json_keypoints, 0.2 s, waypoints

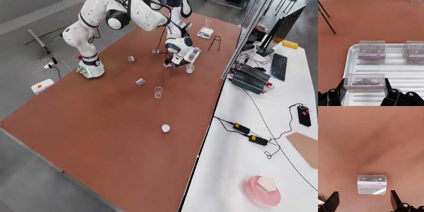R 516 -135 62, -39 33 -86, -61 -79 -3, 89. L 551 240 62, 68 0 -73, -1 -100 -1, 68. Camera 860 -1152 860, -22 55 -81, 89 46 7
{"right": {"points": [562.6, -175.1, 164.9, 549.8, -92.4, 63.1, 483.0, -178.5, 59.9]}, "left": {"points": [468.5, 239.4, 149.9, 550.2, 196.1, 61.8, 551.1, 283.6, 63.1]}}

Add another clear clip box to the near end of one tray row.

{"right": {"points": [550.5, -180.2, 160.9, 537.5, -100.4, 56.7, 469.2, -185.9, 57.2]}, "left": {"points": [488.1, 231.9, 139.2, 570.7, 205.4, 52.8, 572.0, 253.1, 52.7]}}
